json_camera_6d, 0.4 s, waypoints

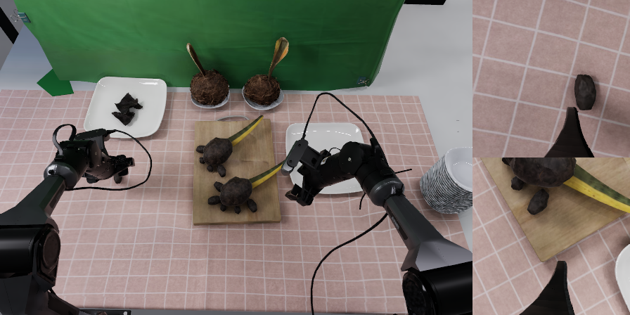R 147 62 808, -38 28 88, 48 -76 44, 70. L -328 40 890, -4 22 97, 97 -21 9, 50. Camera 863, 2 -50 -87
{"right": {"position": [0.147, 0.062, 0.808], "rotation": [-0.791, -0.590, -0.160, 0.476, -0.759, 0.445], "gripper": 0.070}, "left": {"position": [-0.328, 0.040, 0.890], "rotation": [-0.226, -0.952, 0.206, 0.973, -0.212, 0.089], "gripper": 0.050}}

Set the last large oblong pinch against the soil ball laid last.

{"right": {"position": [0.147, 0.062, 0.808], "rotation": [-0.791, -0.590, -0.160, 0.476, -0.759, 0.444], "gripper": 0.070}, "left": {"position": [-0.334, 0.044, 0.901], "rotation": [-0.217, -0.957, 0.194, 0.975, -0.204, 0.083], "gripper": 0.050}}
